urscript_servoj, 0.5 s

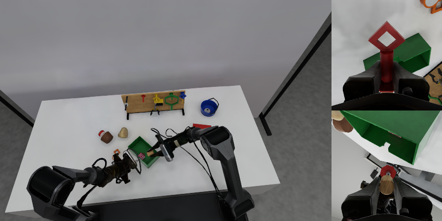R joints 17 132 -64 -91 -65 -8, 284 31 118, -16 90 -40, -74 -38 -56, 22. L joints -32 97 -18 9 -18 32, 239 147 91, 46 -33 -83, 87 38 33, 16. Camera -89 -33 1042, 56 -3 -83, -8 -100 -2
servoj([0.2894, 2.3082, -1.1090, -1.5963, -1.1281, -0.1390]) # right
rq_move(198) # right
servoj([-0.5539, 1.6857, -0.3148, 0.1522, -0.3144, 0.5638]) # left
rq_move(214) # left

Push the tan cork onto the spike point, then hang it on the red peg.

servoj([0.3065, 2.3228, -1.1100, -1.5834, -1.1387, -0.1398]) # right
rq_move(232) # right
servoj([-0.5539, 1.6853, -0.3148, 0.1492, -0.3145, 0.5644]) # left
rq_move(255) # left
